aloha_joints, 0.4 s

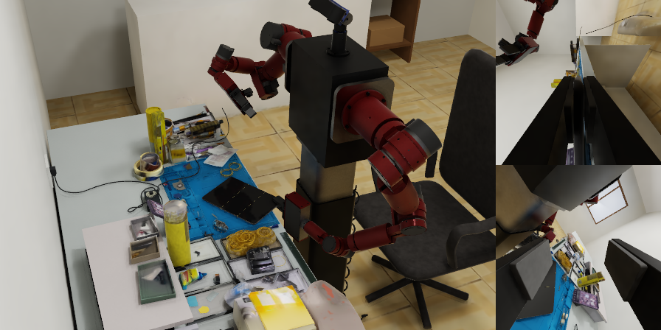R joints 109 -52 71 114 121 -70 60, 207 -232 276, -12 99 -7, 52 13 85, 54. L joints -55 -103 122 -76 83 -46 52, 173 -19 9, 26 -97 0, 0 0 -100, 7. Camera 834 1470 1276, -29 -77 -56, -94 35 0
[-0.960, -1.801, 2.123, -1.326, 1.443, -0.808, 0.904, 0.09, 1.909, -0.908, 1.242, 1.981, 2.118, -1.217, 1.042, 0.69]

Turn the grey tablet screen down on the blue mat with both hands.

[-0.932, -1.772, 2.173, -1.441, 1.497, -0.759, 0.801, 0.00, 1.909, -0.908, 1.242, 1.981, 2.118, -1.217, 1.042, 0.69]
